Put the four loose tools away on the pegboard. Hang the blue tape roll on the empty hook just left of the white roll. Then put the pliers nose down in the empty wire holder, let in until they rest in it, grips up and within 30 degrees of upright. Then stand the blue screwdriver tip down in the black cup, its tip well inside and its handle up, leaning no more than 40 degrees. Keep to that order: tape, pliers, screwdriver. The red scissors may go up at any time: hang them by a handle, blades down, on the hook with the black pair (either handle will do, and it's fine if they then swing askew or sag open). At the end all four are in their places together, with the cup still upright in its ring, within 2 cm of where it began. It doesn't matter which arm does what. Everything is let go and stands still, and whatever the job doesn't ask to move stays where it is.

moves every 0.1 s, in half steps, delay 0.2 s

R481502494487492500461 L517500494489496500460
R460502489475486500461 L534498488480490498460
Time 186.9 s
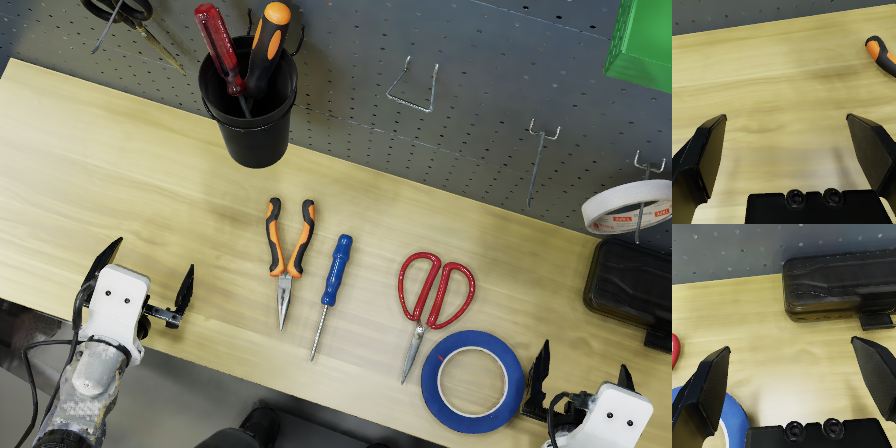C575 R573721273526543586595505469076e537670208 L454724303523544587593517467076e443671233

R434498487460476499476 L557492486470484498468
R418494491453470499494 L569488486463482498486
R414496484447468500500 L572488481458480500495
R416498479447470500500 L570490477456480501500
R415504470445470500500 L571494473456480501500
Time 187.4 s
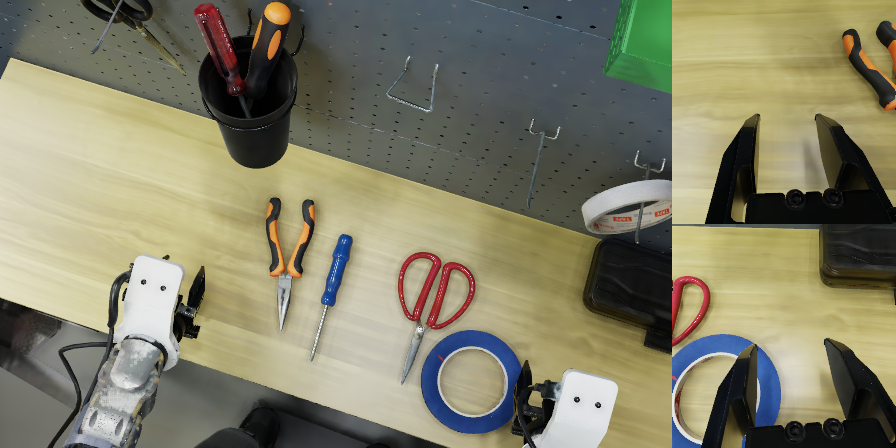C575 R559721269512566574599499485045e536671201 L465723300515562577596509474037e448672227

R416506466442470499500 L573492472455482499500
R450502477461480499500e509498520 L548496479470488500500e540498518
R478500486482492498500e504500511 L517498488485494501500e510500511
R468502482476488498500 L527498486481492500500
R473498490480490498500e503500520 L535494490484494497500e522496515
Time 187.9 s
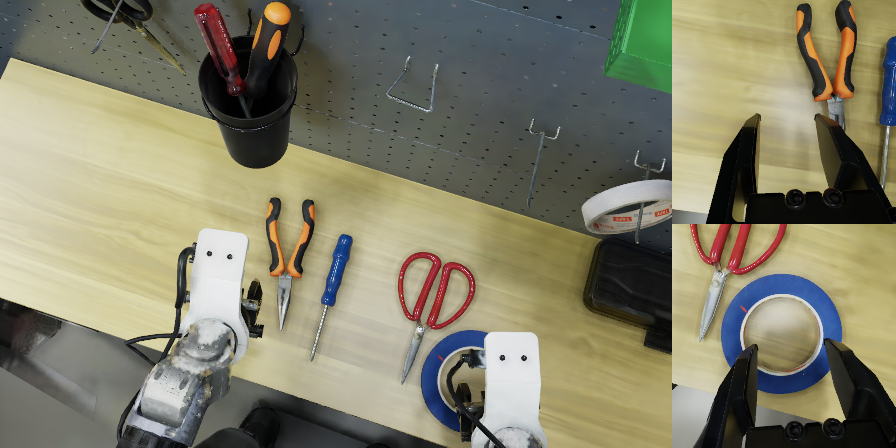C575 R545722264500587550600498504045e537670203 L476723295506580559599504485037e458673230

R484500491487494498500e503500514 L526496491490498497500e512498511
R501500496e501500502 L505498496e491500505
R501496502e501500502 L507496502e489500506
R503496501e501500502 L511496502e490500508
R473498490481490500500 L539494491484494497500
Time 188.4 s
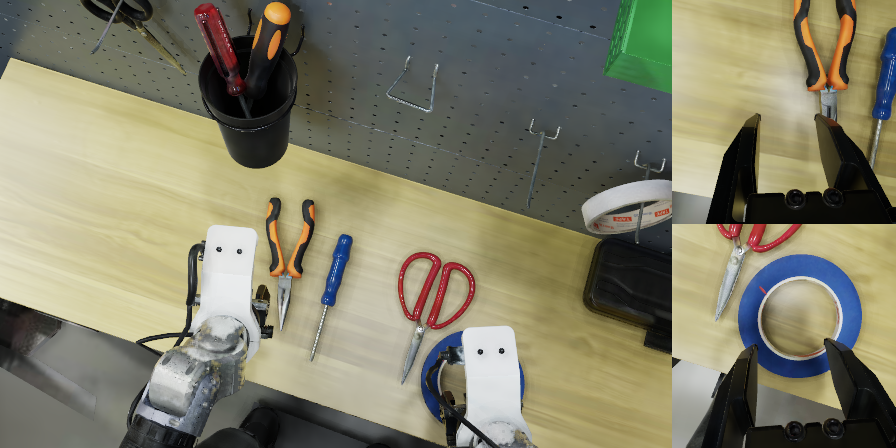C575 R541722263498591542600498509045e537670205 L479722294504584554599503488037e460672232

R473500490481490500500e502498525 L537494491484494497500e526494519
R482500491485494501500e500500517 L520500491489496498500e511498513
R492502494e499500503 L494504496e487502507
R477500495487492500500 L514498493489496500500
R480498497489492500500e498498520 L521498493489496500500e512496515
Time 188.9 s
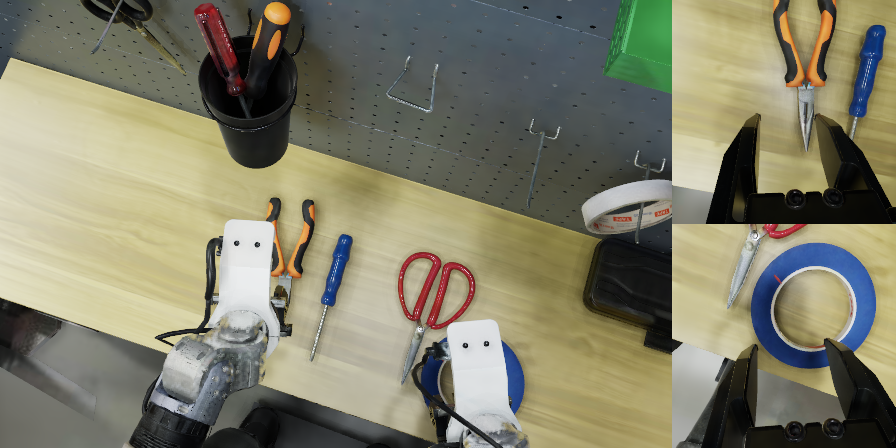C575 R538722261496594533599499514045e538670208 L484721293503588548600501491037e462672235

R486500496491494499500e498500513 L513500493492498501500e504498511
R492502496e499500503 Le490500508
R477500495487492500500 L520496495489496500500
R480500497488494502500 L521496495491496499500
R486500496490496501500 L515498495493498498500
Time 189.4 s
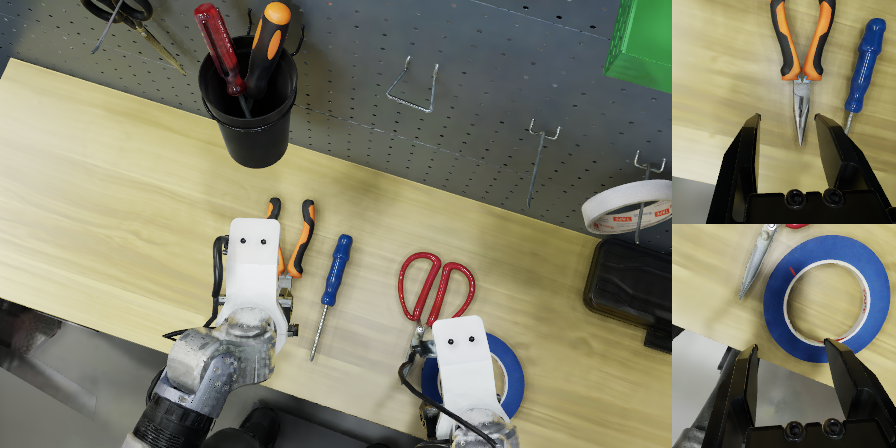C575 R535722260496596527598499519045e538670210 L486721292502590544600502493037e462671236

R494502496
R496500499
R496500501
hold
R497500503
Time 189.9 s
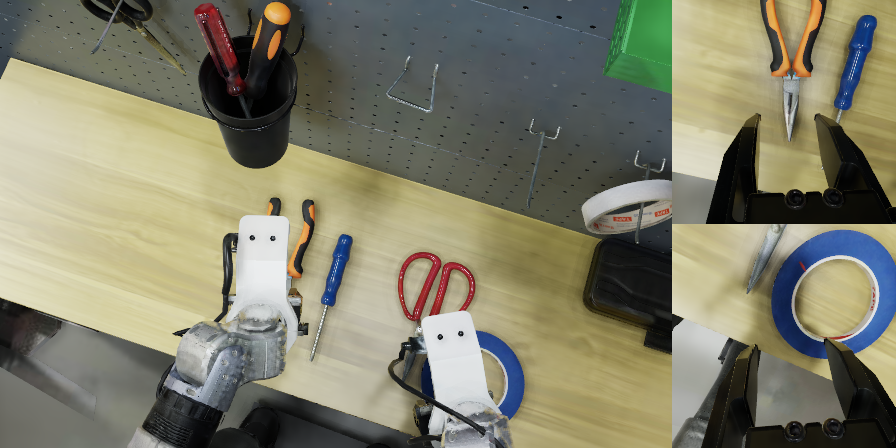C575 R534722260496597523598500520045e538669212 L488721291502591541600501494037e464671237

hold
hold
hold
hold
hold
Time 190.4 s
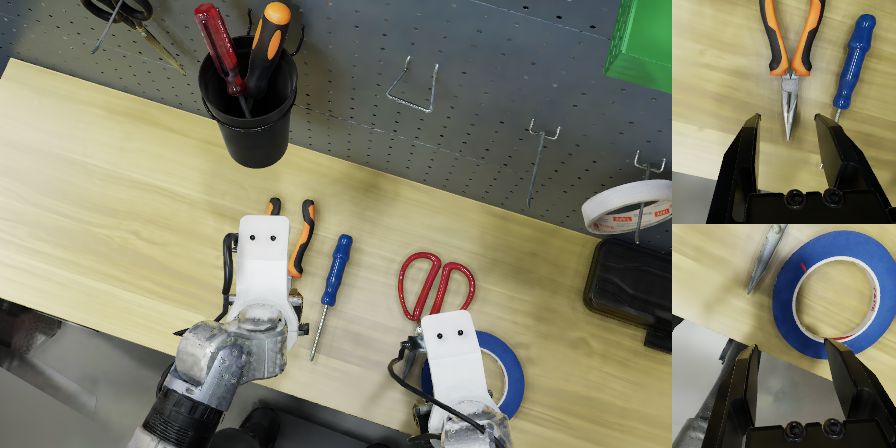C575 R534722260495597523598500520045e537669213 L488721291502591541600500494037e464671238

R498520505 L504522505
R495542510 L509544507
R495560517 L509564514500502500500
R498568518 L506572517
R503560514 L502562516
R506550511 L496550512
R508532506 L494534506
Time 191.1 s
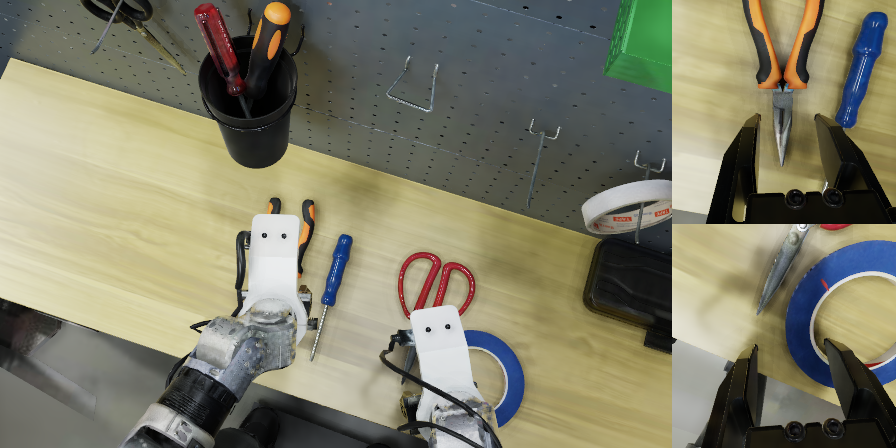C575 R531733263492597523598503520045e534670216 L491732294504591540600499493037e466669244

R507520502 L493524505
R505510502 L494512502
R503504503 L494506502
R503504497 L496500501
R502504495 L496500501
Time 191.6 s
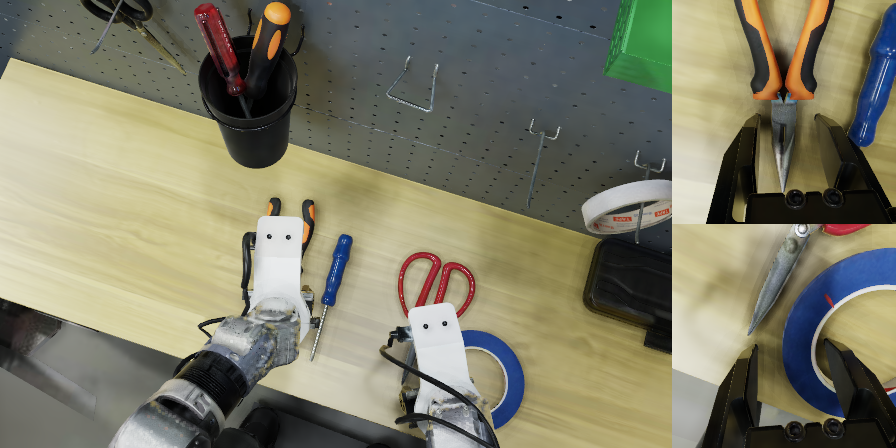C575 R531737264493597523598502520045e533669219 L491737295503592540600500493037e468666249

R502504495
R502504495
R502504495
R502504495
R501504496
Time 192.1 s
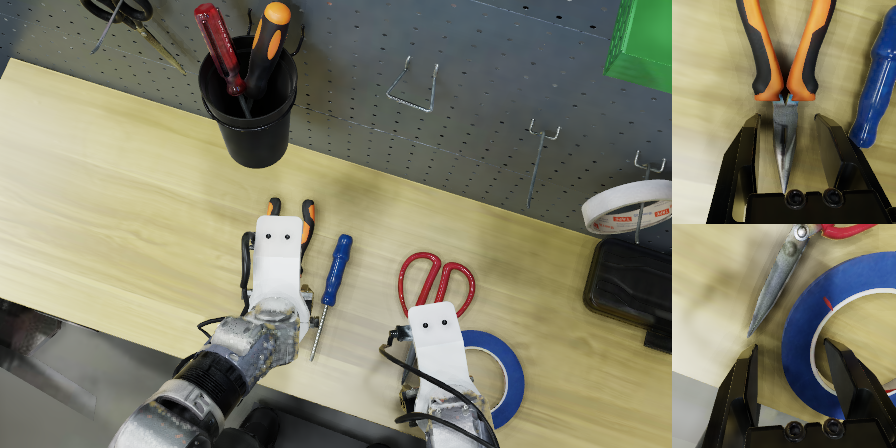C575 R531737264493597524598502520045e533669219 L491737295503591540600500493037e468666249

R501504496
R500504494
R500504494
R501502496
R500504494500500500460 L500500500500502500464
R500504494500500500460 L500500500500502500464
R494502494499500503471 L500500500500502500479
R492502494497500503477 L502502499500500500483
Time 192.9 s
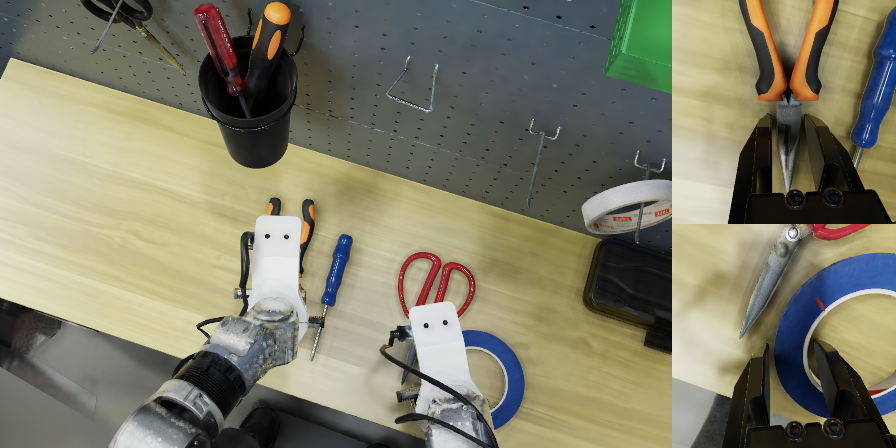C575 R533737265496597525598498520025e533670219 L490737295503591540600500493018e468666249

R495502493497500503477 L502502499500500500483
R495502493497502503477 L500502500500500500483
R496502495
R498502494
R499502496
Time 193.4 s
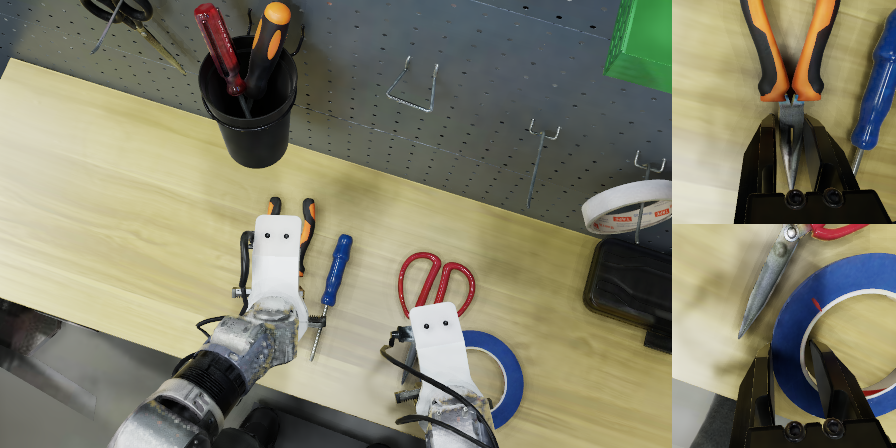C575 R533737265496597525598499520025e533670218 L490737296503591541600500493018e468666249

R499502496
R501472496
R501442496
R500406506
R504382524509498497490
R504414522509498497490
R505454520508498497490
R505480521509500497490
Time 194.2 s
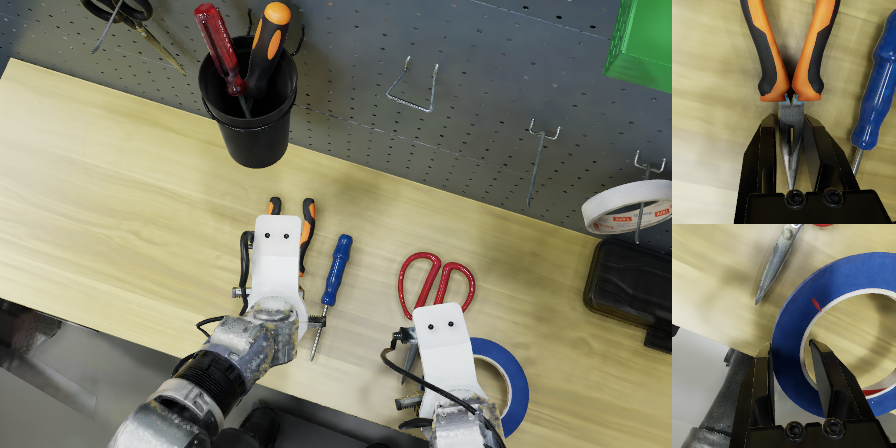C575 R531723261494598520598502520025e535669216 L490737296503591541600500493018e468666249

R508484523509500497490
R509484525509500497490
R508488523509500495490
R509490518507500495490
R507492513506500498490
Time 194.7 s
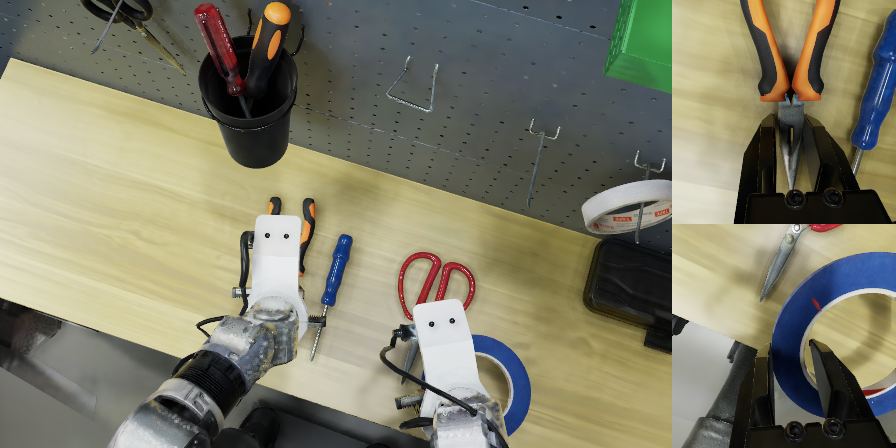C575 R531721262494598521598502520025e536669216 L490737296503591541600500493018e468666249

R503494509
R502498506
hold
hold
hold
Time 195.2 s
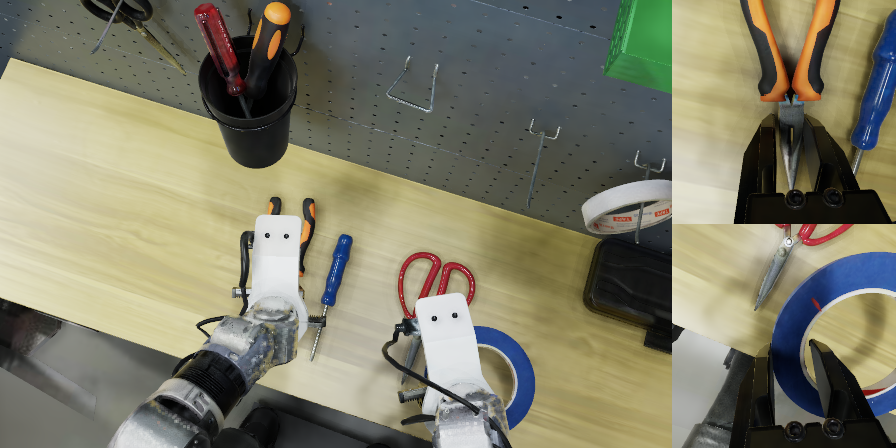C575 R532720264495597524598500520025e536669216 L490737296503591541600500493018e468666249

hold
R500484511515504499490 L499494498
R500466523529508498490 L499488498
R501442540549514495490 L493480492500504500490
R501428551559516494490 L490474489502508499490
R507420557567520491490 L484476484504512499490
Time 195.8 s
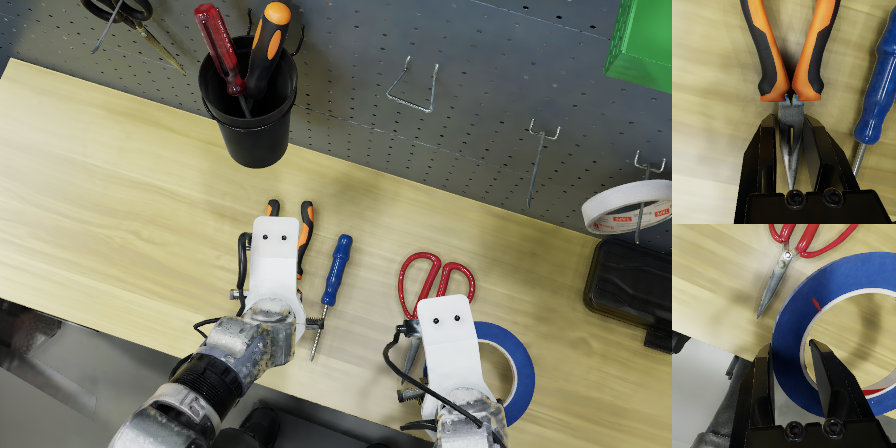C575 R531716267495593536599499516025e534670213 L489737294503592539600501492018e465668246

R508416559569520491490 L479478484506516498490
R507414557569520493490 L478482480506518498490
R507412557569518493490 L479484478505520496490
R505412556569518493490 L481484477505520496490
R504412554569518493490 L479486478505520496490
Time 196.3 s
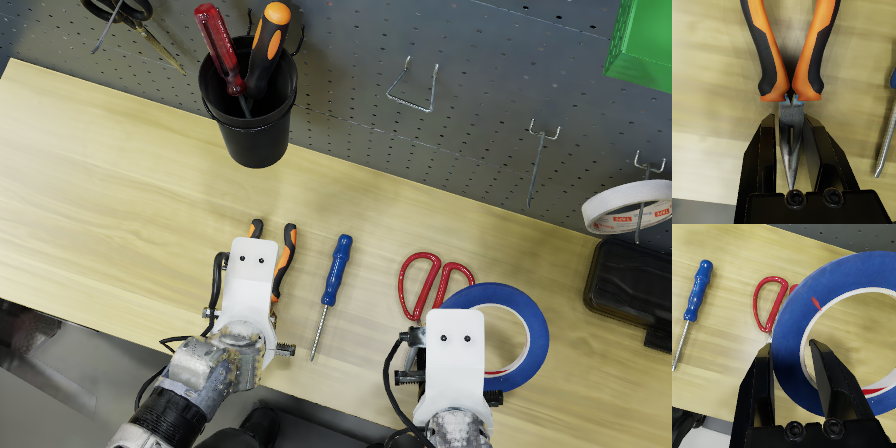C575 R532701278507565576600491499025e527673204 L481735286506592538598502481018e457672237

R501414551568518493490 L481488475504520494490
R498418547566518494490 L481490475504518494490
R495418546566518494490 L493498486504512494490
R493420545566516494490 L503506497504506494490
R491426539559514494490 L506508504
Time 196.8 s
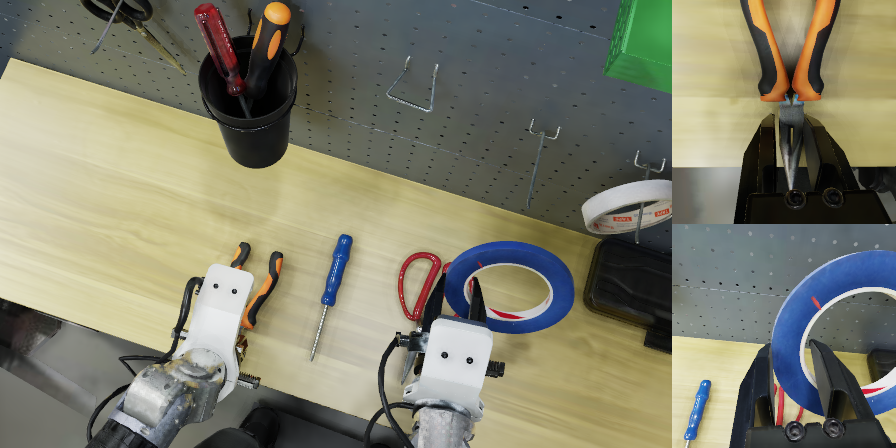C575 R534683290523521595597492478025e521673203 L475735279511592537595501468018e448672231

R488438532551510495490 L498508505
R487464517530506496490 L499500509
R487484507514500497490 L500496511
R489494500 L499496509
R489492500 L498496507
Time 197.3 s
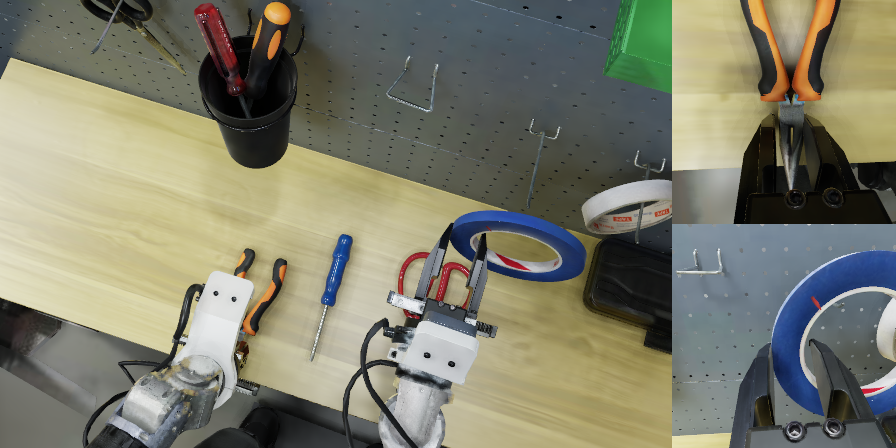C575 R534673297531490594595497468025e519673208 L476737279514592537594499467018e447672231

R487494500 L500496506
R487494500 L500496506
R489494500 L499498504
R491496499 L501498504
R494498500
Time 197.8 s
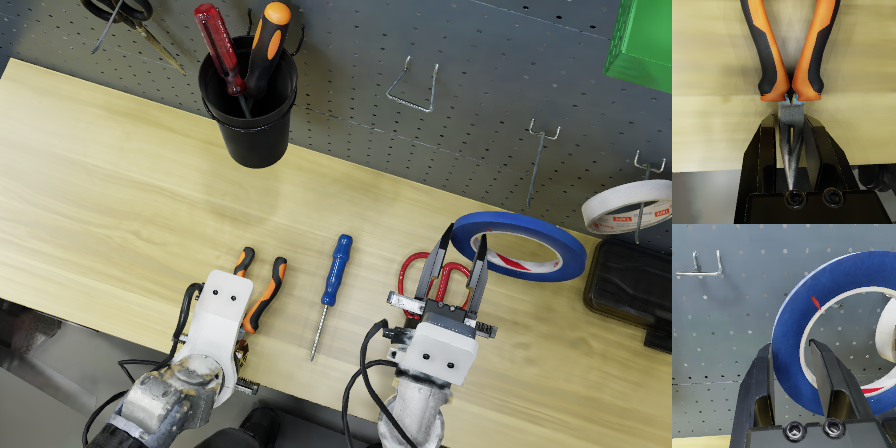C575 R534672297531489594595496468025e519673208 L476737280514592538594499467018e447672231

hold
hold
hold
R503502509 L500500500500500500540
R507500521499500503490 L500500500500500500540
R513500536 L497484491498500501535
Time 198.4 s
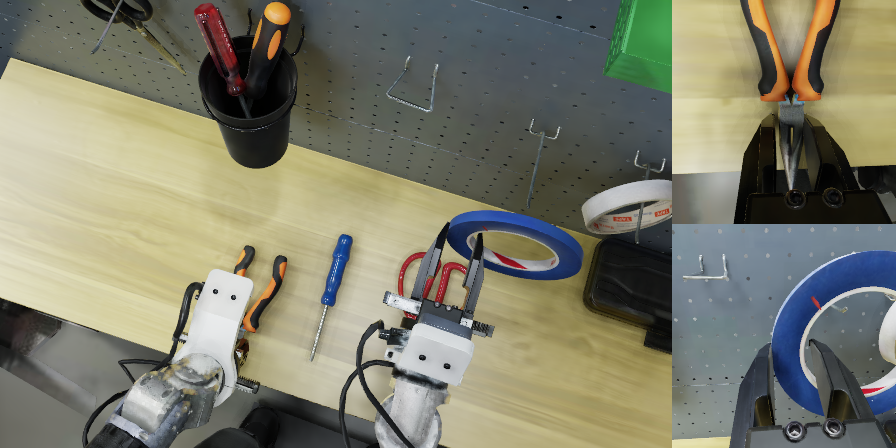C575 R533672297530488595595496469025e519673210 L476736280514591539595499467026e447672231

R519502542496500506490 L491470480498500501516
R518514540495500504490 L499466496483500506505
R519520536496500506490 L509472520466498512500
R517524530 L513498531456496513500
R516522526 L509530520450494513500
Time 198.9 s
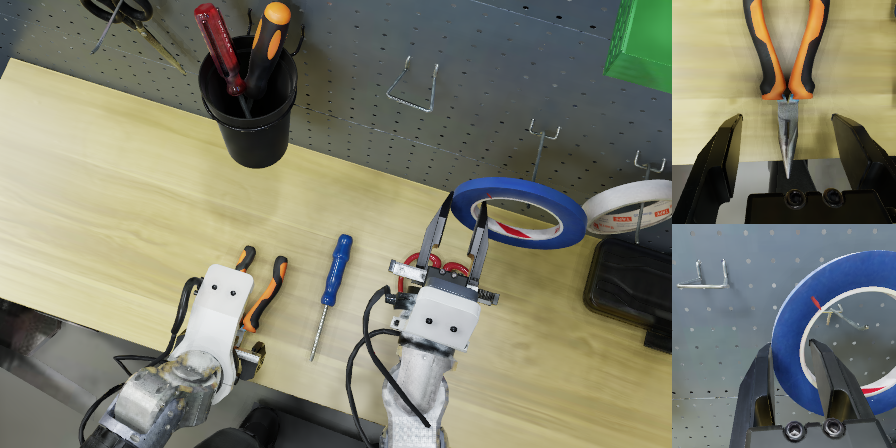C575 R535672306529490595595496471025e520672217 L477729284512593536594501466062e449671234

R514522523 L498550501463496511500
R516522520 L493556487477496506500
R515518518 L489542487491498503500
R514516516 L494526496
R514508510 L497512497
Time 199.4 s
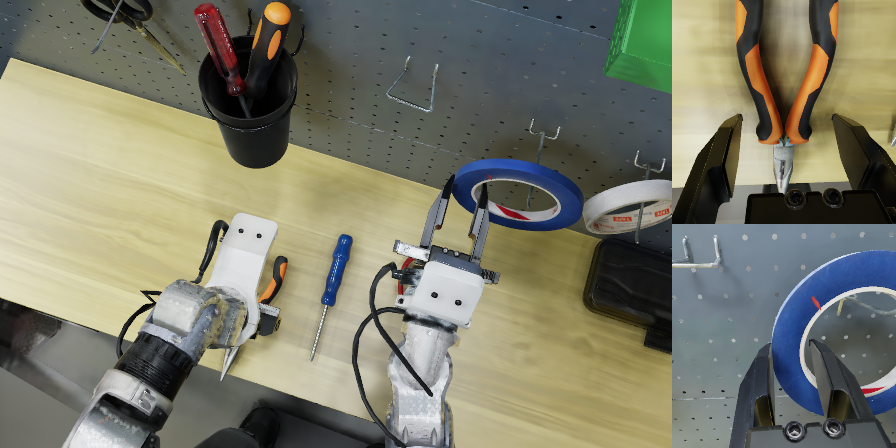C575 R536677311528490595596497471025e522670223 L479736288506599515595499469062e457668250

R512502504 L497506499
R511500502
R511500502
R511500502
R511500502
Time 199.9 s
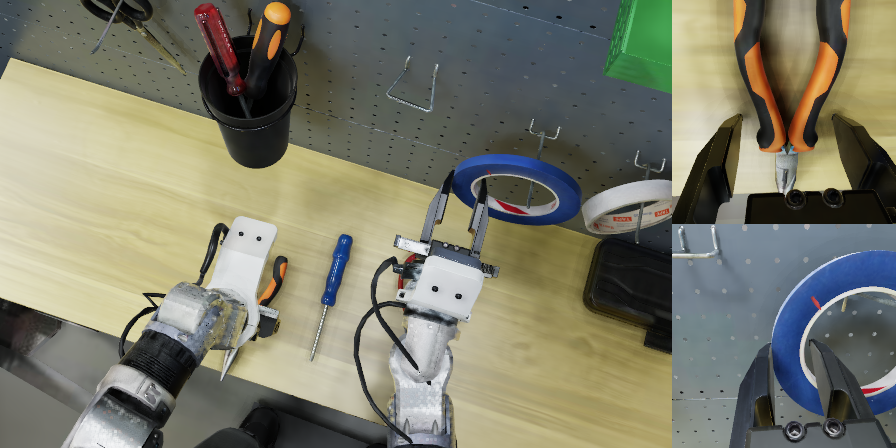C575 R536678312528490595596497472025e522669225 L479737287506599515595499469062e458667251

R509500501
R504500501
hold
hold
R500500500498500501520 L502500499500500500460
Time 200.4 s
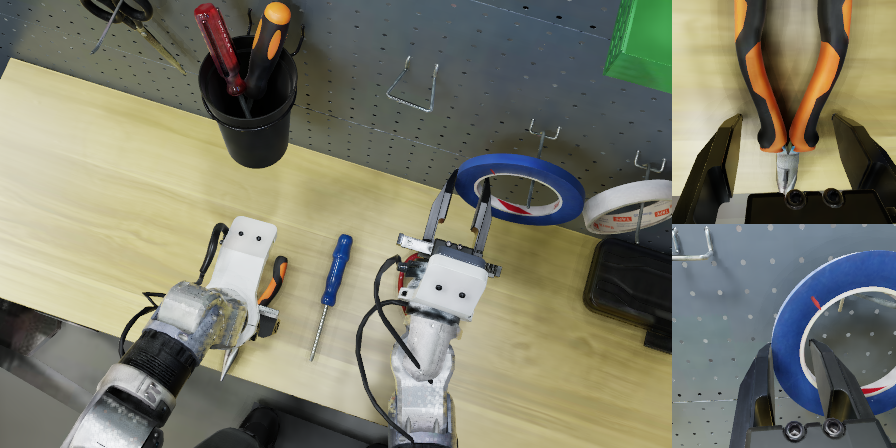C575 R537678312529490595596498471024e522669225 L479737287505599515595500468062e458667251

R500500500498500501520 L502500499500500500460
R500500500500500500515 L500500500500500500460
L501500497500500500461
L502500499500500500461
L502500499500500500461
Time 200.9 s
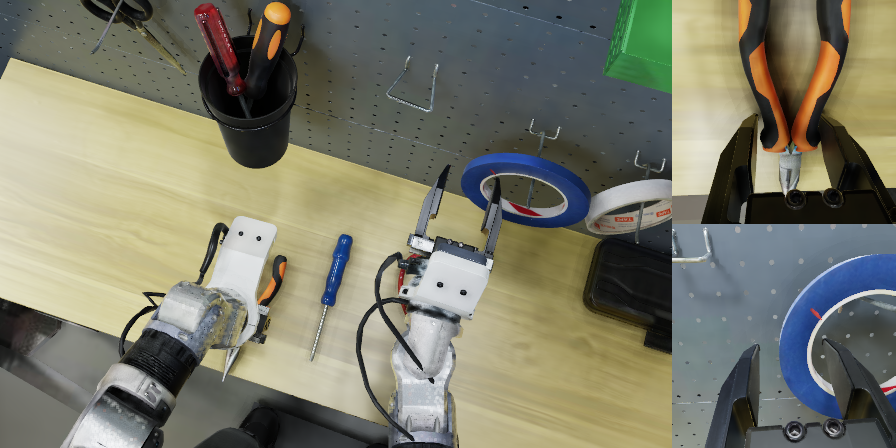C575 R537678312529491595596498471042e522669225 L478737287505599515595500468040e458667251

hold
R496500482
R491504467
R481510445496500499500 L502490499
R472514433490498501500 L502478499
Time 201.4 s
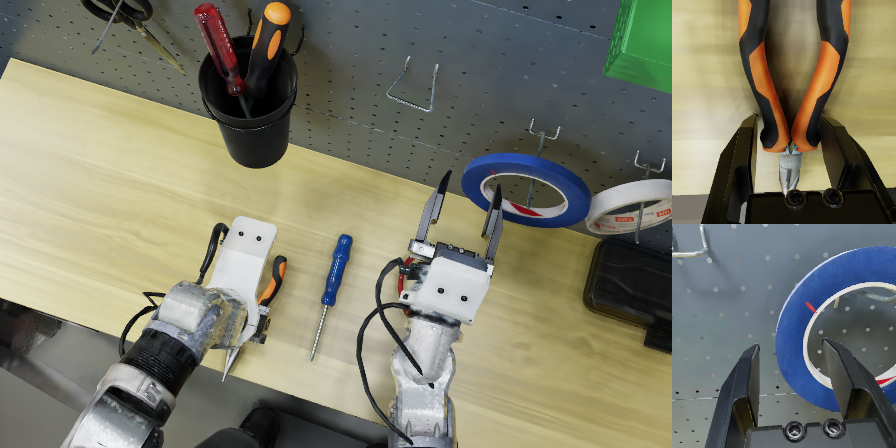C575 R538679309531492595595499469042e521670221 L478737287505599515595500468040e458667251

R472534438473500507500 L503460501
R473552452457500515500 L504448505
R477570459445500519500 L504438505
R478580457442500521500 L503434503
R478586455440500521500 L503438501
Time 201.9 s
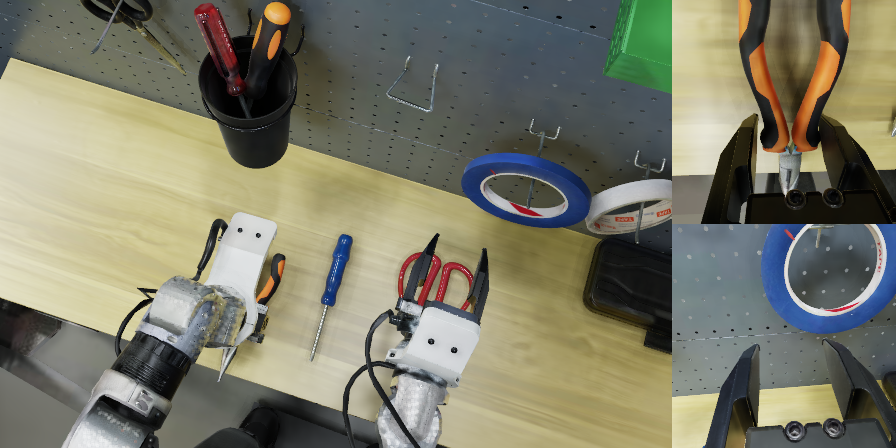C575 R534691294533521592594498467042e517673209 L478728287504599514595501467040e457668249

R476588451438500522500 L501446502
R478590448436502523500 L498466501
R481592445437502524500 L499482503
R481592445437502524500 L502492506
R480590443437502524500 L506496504
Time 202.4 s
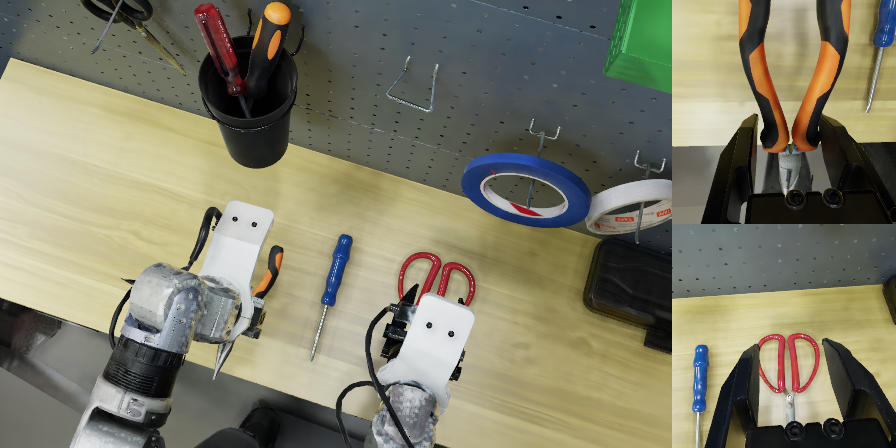C575 R531707285528560575594499466042e514673208 L478720287504599514595501468040e458669248

R479584446442502521500 L506496504
R480574450449502518500 L503496503e487498505
R486548467468502511500 L503496503e487498505
R489524481486500507500
R490510491495498504500 L501504496
